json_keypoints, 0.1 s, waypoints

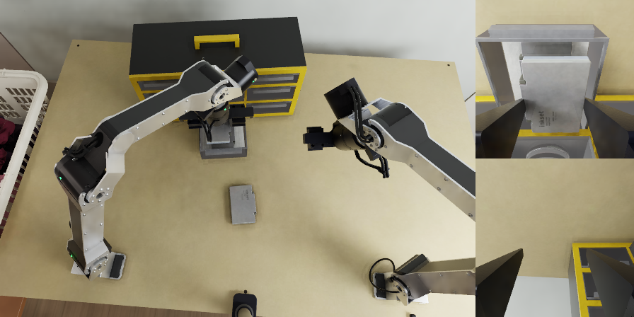R 300 -170 145, 40 6 -91, -13 99 0, 71. L 344 99 102, 26 5 -97, -14 99 1, 59. Camera -45 22 794, 40 3 -92, 7 -100 0
{"right": {"points": [252.0, -176.8, 254.7, 306.3, -215.0, 144.8, 294.2, -124.7, 145.2]}, "left": {"points": [313.6, 93.3, 217.6, 338.6, 138.3, 102.1, 349.9, 59.7, 101.2]}}

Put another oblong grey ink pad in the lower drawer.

{"right": {"points": [252.2, -176.8, 255.3, 306.3, -215.2, 145.3, 294.1, -124.4, 145.8]}, "left": {"points": [316.3, 86.2, 199.2, 342.3, 127.6, 83.7, 352.4, 55.2, 83.1]}}
